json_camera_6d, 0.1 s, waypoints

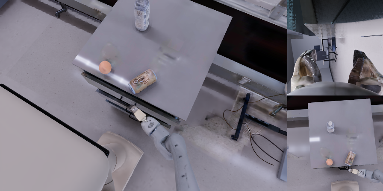R -53 77 811, -69 -61 39, 14 41 90, 70. Camera 657, 0 -29 -96
{"arm": {"position": [-0.053, 0.077, 0.811], "rotation": [0.708, -0.677, 0.203, 0.137, 0.414, 0.900], "gripper": 0.070}}

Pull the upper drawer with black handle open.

{"arm": {"position": [-0.062, 0.070, 0.815], "rotation": [0.705, -0.682, 0.194, 0.152, 0.413, 0.898], "gripper": 0.069}}
